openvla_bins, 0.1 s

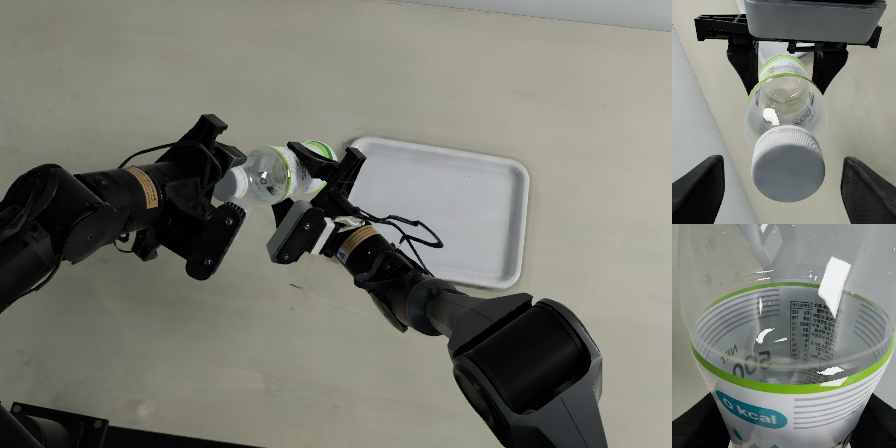R -62 -66 897, -63 -65 43, 52 -76 -39, 58. L -124 -44 765, 42 -16 89, -51 77 38, 66. Camera 953, 0 -35 -93

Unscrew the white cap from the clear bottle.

128 128 128 128 128 128 47 128 128 128 128 128 128 166
